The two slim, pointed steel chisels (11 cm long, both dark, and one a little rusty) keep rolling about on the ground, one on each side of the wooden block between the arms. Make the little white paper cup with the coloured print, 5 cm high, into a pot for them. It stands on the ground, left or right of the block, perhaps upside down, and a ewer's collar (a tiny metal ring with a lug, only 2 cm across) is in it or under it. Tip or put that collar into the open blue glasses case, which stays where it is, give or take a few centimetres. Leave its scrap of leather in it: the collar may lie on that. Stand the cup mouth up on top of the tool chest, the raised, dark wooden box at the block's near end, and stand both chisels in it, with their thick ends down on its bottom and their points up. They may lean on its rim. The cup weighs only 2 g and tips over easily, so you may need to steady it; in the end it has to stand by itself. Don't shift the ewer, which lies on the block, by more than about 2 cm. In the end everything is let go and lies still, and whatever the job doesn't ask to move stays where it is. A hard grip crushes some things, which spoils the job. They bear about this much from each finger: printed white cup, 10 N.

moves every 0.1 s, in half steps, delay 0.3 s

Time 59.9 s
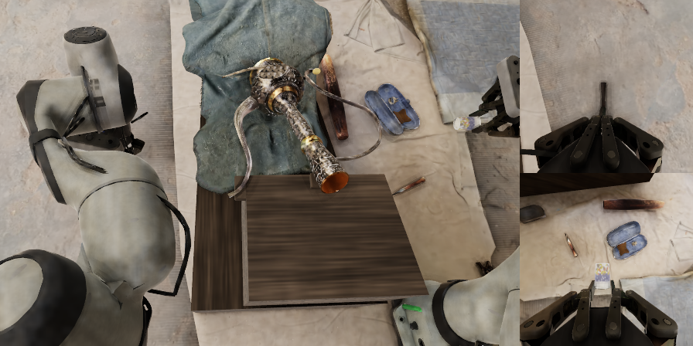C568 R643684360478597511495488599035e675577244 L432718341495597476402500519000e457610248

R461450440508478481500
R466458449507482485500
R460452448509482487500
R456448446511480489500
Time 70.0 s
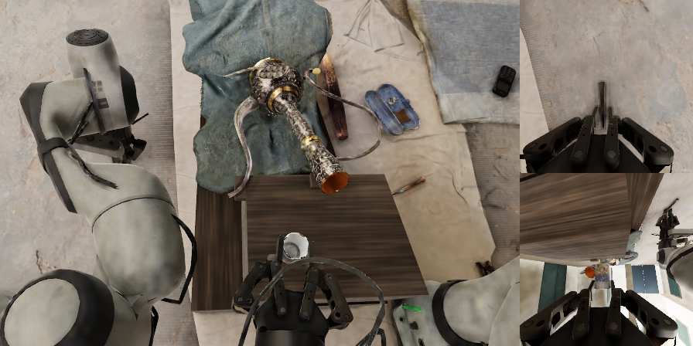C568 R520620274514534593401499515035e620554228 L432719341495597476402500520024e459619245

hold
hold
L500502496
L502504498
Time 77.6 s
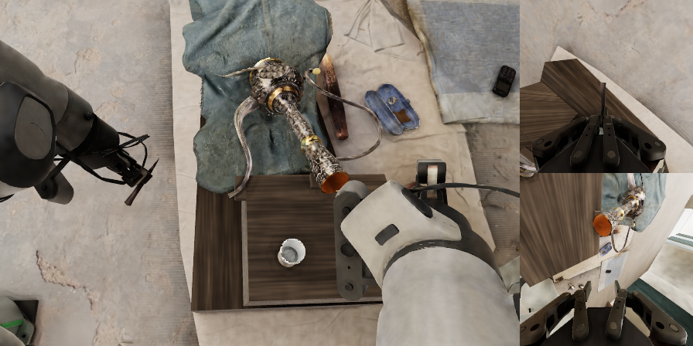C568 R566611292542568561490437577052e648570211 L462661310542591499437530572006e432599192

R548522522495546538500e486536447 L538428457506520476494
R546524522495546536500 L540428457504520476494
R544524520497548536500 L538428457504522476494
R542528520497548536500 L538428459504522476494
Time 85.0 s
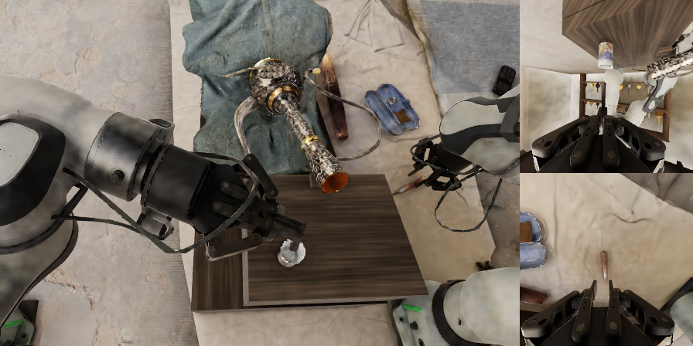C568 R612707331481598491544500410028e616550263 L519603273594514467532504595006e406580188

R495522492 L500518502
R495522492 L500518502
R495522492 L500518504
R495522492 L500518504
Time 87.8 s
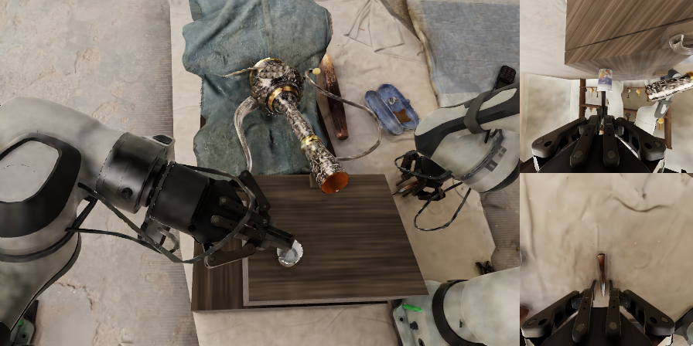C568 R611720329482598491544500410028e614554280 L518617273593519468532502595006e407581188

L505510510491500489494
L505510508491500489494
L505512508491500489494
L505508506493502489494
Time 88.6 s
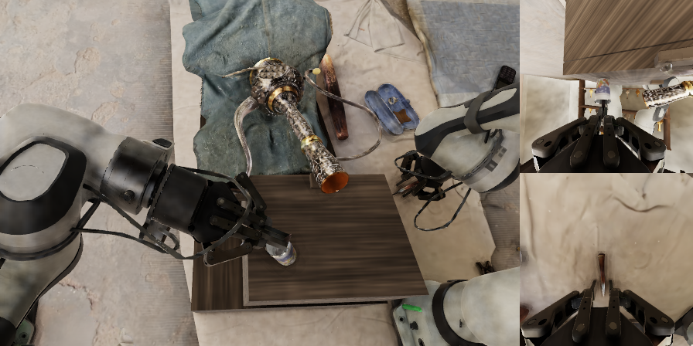C568 R611720329482598491544500410028e614554280 L517621274593519469531502595006e408580189

L505504506491500491494
L505504506491500491494
L505504506493500491494
L505502506493500491494
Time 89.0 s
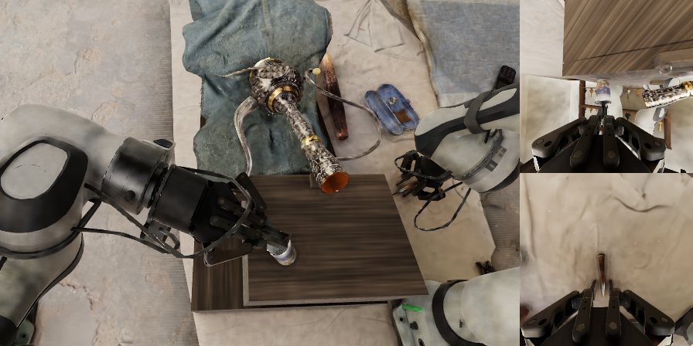C568 R611720329482598491544500410028e614554280 L517622274593518468532502595006e408580190

L505502506493500493494
L504500504494500496494
L502498504
L502498502
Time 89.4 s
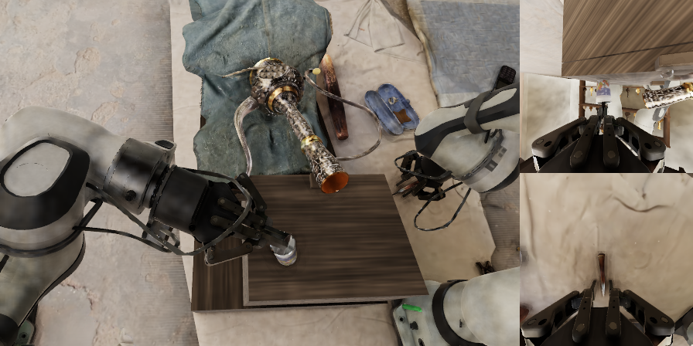C568 R611720329482598491544500410028e614554280 L518622275593516468532503595006e408578192

hold
L502496500
L502496498
L502496498
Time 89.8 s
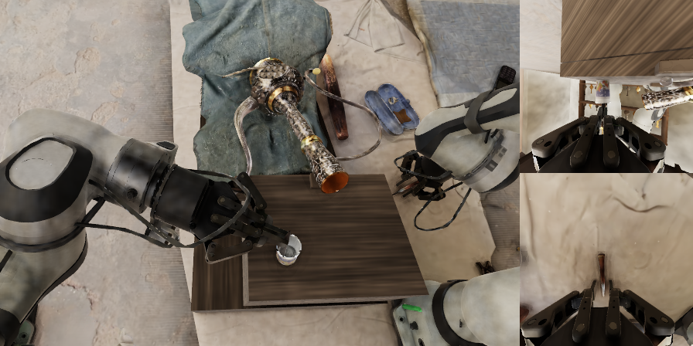C568 R611720329482598491544500410028e614554280 L518622275594513468532505595006e408575194

L502496498
L502496498
hold
hold
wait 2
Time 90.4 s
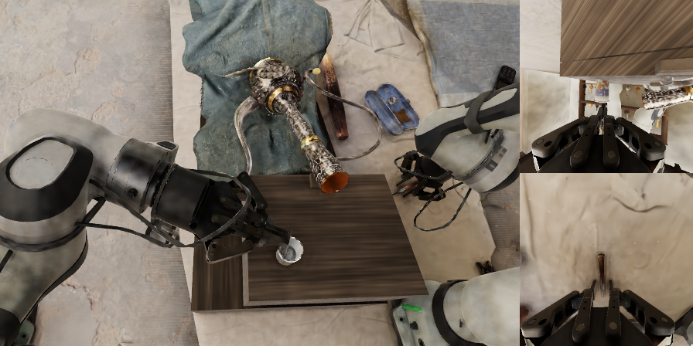C568 R611720329482598491544500410028e614554280 L518622275594513468532504595006e408575194

hold
hold
hold
hold
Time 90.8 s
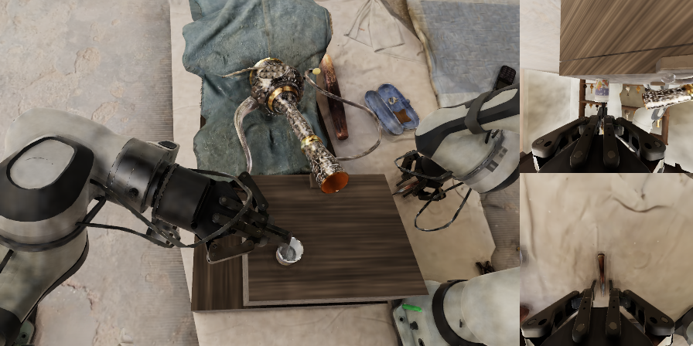C568 R611720329482598491544500410028e614554279 L518622275594513468532504595006e408576194

hold
hold
hold
hold
hold
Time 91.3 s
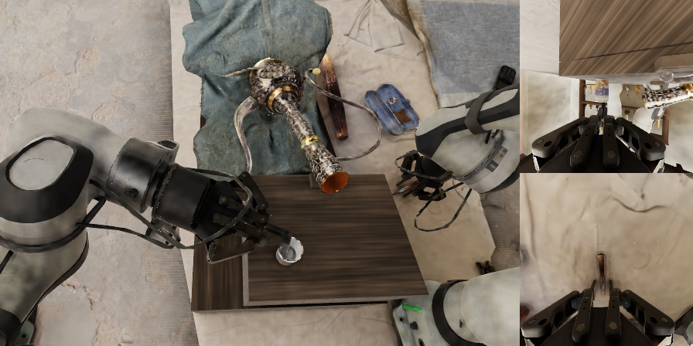C568 R611720329482598491544500410028e614554279 L518622275594514468532503595006e408576193

hold
R500502500498500500472
R500504500498500500472
R500504500498500500474
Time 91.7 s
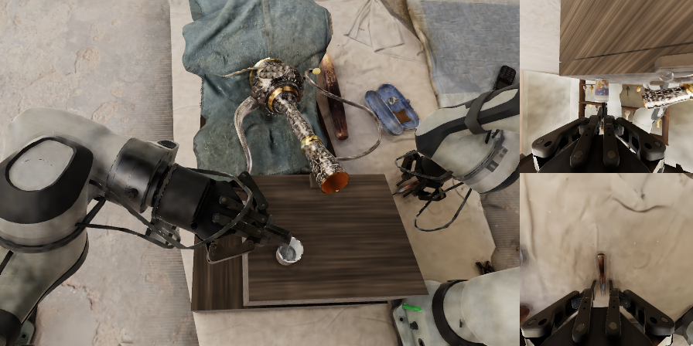C568 R611720329482598491544500410028e614554279 L518622275594514468532504595006e409576193

R500504500500498502490
R500504500500498502494
R500504500500498502494
R500500500500498502494
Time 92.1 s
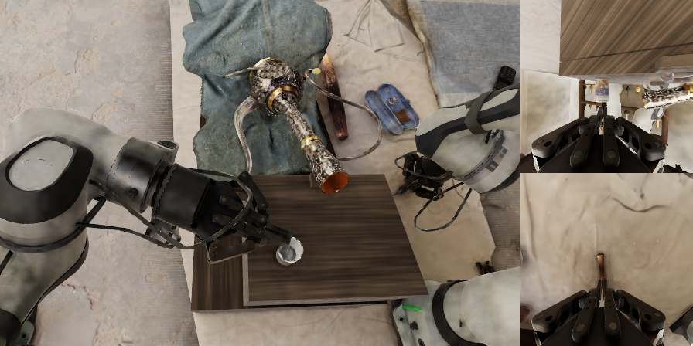C568 R611720329482598491544500410007e614554279 L518622275594514468532504595006e409576193

R500498500
R500470500
R500442502500496500494
R500404504504488496494
R502372504509480493494
R502360502513468487494
R504360498518460481494
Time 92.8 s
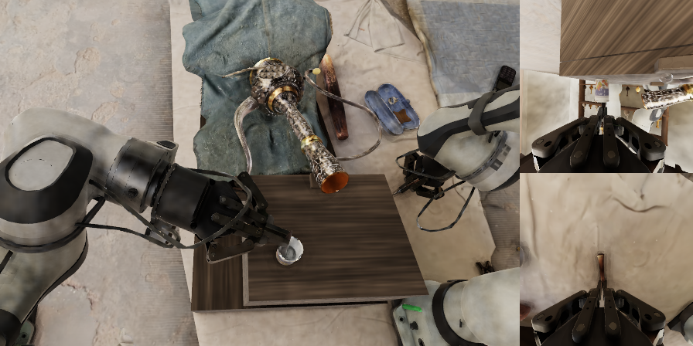C568 R610716330482598490546499411007e615552272 L518622275594514468532504595006e409576193

R506368499518454477494
R506378499518452475494
R510386501516450473493
R512390505514450471493
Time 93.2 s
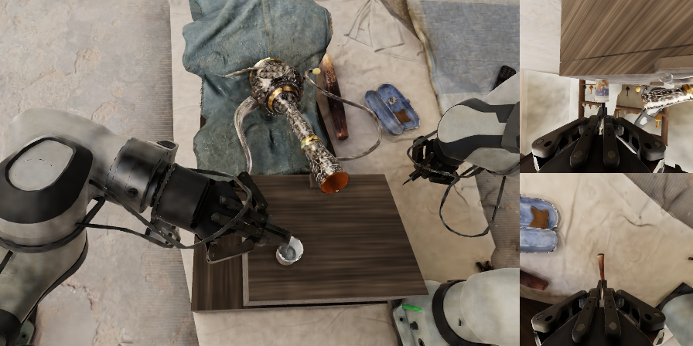C568 R609697332489599493561502421007e615551250 L518622275594514468532504595006e409576193

R511392507512448471493
R511390511510446471493
R507386515509444471493
R504382518507444470493
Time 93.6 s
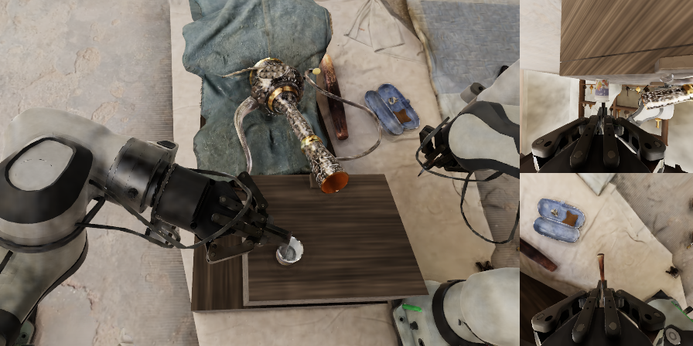C568 R609681331501600499578498437007e613554229 L518622275594514468532504595006e409576193

R500382518505444470493
R500382518503444470493
R500384518501444468493
R501384516501446468493
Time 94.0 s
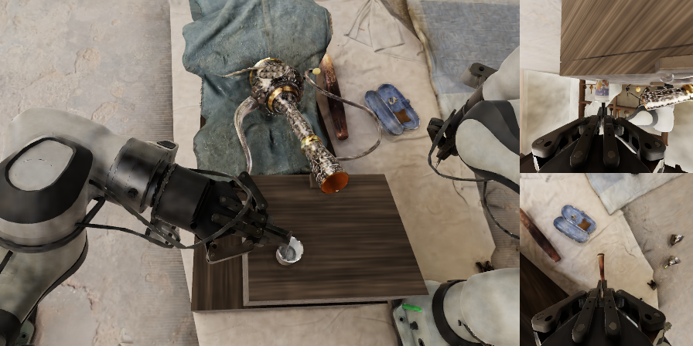C568 R610667332514599504590489459007e613559217 L518622275594514468532504595006e409576193

R499384516501446468493
R497384514499446468493
R495382510499446466493
R494382505499446466493
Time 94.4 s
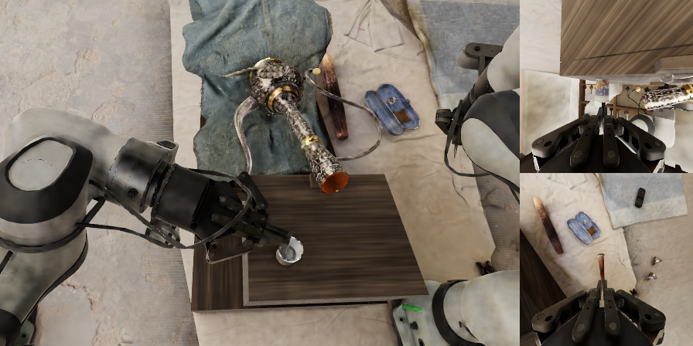C568 R610652334526596509596476483007e614562211 L518622275594514468532504595006e409576193

R490384501499446466493
R488384499499446464493
R485386493499448464493
R481386490499448464493
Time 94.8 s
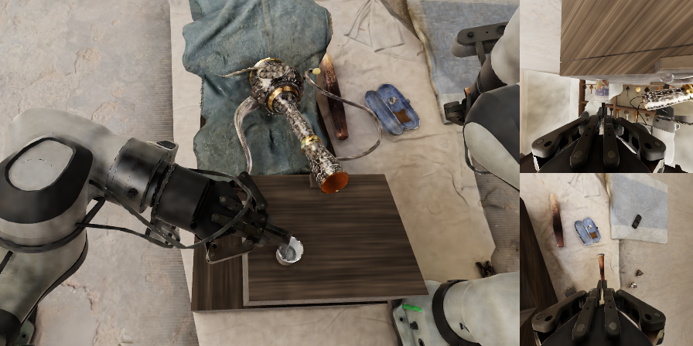C568 R608637333536592515592462507007e617565207 L518622275594514468532504595006e409576193

R477388484501448464493
R476390480501448462493
R470392471503448462493
R467392465503448462493
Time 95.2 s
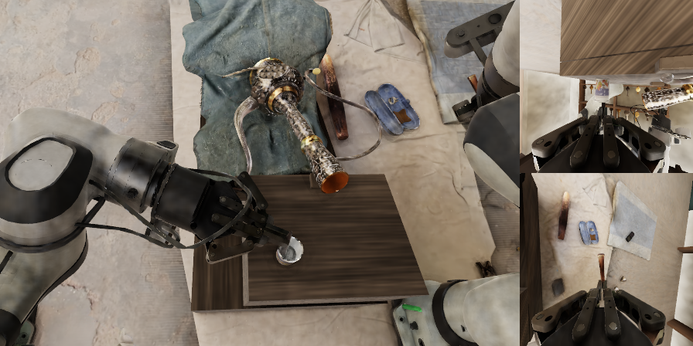C568 R605623331545586524581449529007e621568203 L518622275594514468532504595006e409576193

R461394459505450462493
R458396452507450460493
R451400442511450461493e549544468
R443404435513452461493e551548470
